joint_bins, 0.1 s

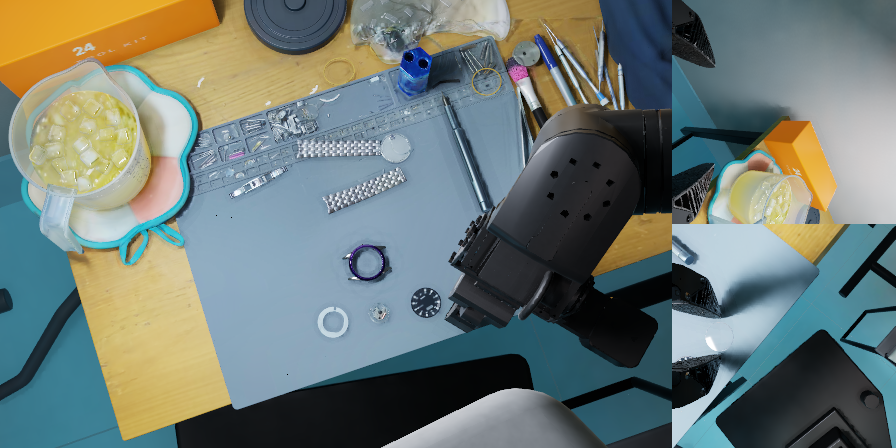R joints -77 -44 104 -118 51 -57 60, 254 -138 14, 0 0 -100, -76 65 0, 37. L joints 13 16 45 -132 -18 54 -80, 376 446 167, 75 -29 -59, -38 -92 -3, 92. Camera 192 19 962, 16 -3 -99, -17 -99 0

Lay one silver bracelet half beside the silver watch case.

127 127 128 127 125 127 130 123 128 128 128 128 128 128 128 255
